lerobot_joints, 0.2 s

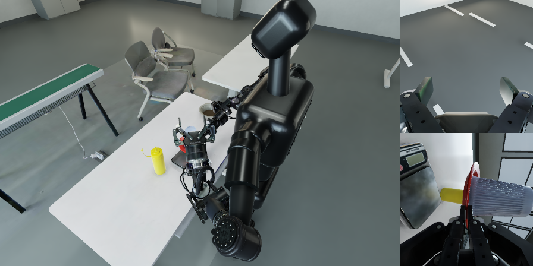R joints 39 -33 8 90 -44 13 13, 307 -7 195, 25 91 -34, 7 33 94, 5. L joints 40 58 -83 -129 -63 -51 25, 237 181 495, 59 -66 47, 75 66 -1, 87. Camera -117 664 1010, 39 -59 -71, -83 -55 0
{"right_j1.pos": 39.1, "right_j2.pos": -33.4, "right_j3.pos": 8.5, "right_j4.pos": 89.8, "right_j5.pos": -43.7, "right_j6.pos": 12.7, "right_j7.pos": 12.9, "right_grip.pos": 6, "left_j1.pos": 40.2, "left_j2.pos": 57.7, "left_j3.pos": -83.5, "left_j4.pos": -129.1, "left_j5.pos": -63.1, "left_j6.pos": -51.2, "left_j7.pos": 25.0, "left_grip.pos": 100}

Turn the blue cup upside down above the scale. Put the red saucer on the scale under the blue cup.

{"right_j1.pos": 34.3, "right_j2.pos": -27.1, "right_j3.pos": 7.2, "right_j4.pos": 80.8, "right_j5.pos": -46.4, "right_j6.pos": 8.6, "right_j7.pos": 17.2, "right_grip.pos": 0, "left_j1.pos": 40.9, "left_j2.pos": 55.1, "left_j3.pos": -85.7, "left_j4.pos": -129.0, "left_j5.pos": -63.9, "left_j6.pos": -48.2, "left_j7.pos": 27.6, "left_grip.pos": 100}
